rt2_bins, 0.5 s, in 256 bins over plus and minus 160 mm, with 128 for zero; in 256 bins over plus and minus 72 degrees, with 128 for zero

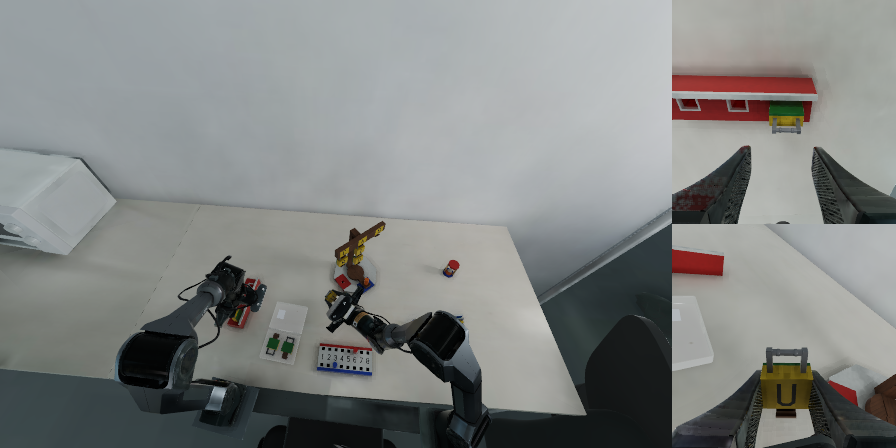R 314 47 71, 63 67 -38, 78 -54 33, 33. L 238 352 108, 3 25 -97, -100 8 -1, 49. Camera -56 18 917, 63 4 -78, 10 -100 2

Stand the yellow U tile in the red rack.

0 128 128 128 128 128 128 196 140 82 133 113 134 184 127
